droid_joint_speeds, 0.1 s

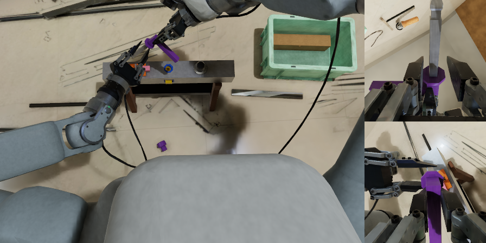R joints 54 71 -111 89 118 -19 -37, 450 92 452, -15 69 -71, 85 -28 -45, 16. L joints 12 -15 73 -128 152 -2 40, 444 131 422, 86 -46 -24, 51 67 54, 28. Camera 101 26 1196, 16 0 -99, -2 -100 0

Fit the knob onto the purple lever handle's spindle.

[0.00, 0.00, 0.00, 0.00, 0.00, 0.00, 0.00, 1.00, 0.11, 0.45, 0.13, -0.29, 0.30, 0.20, 0.03, 0.72]
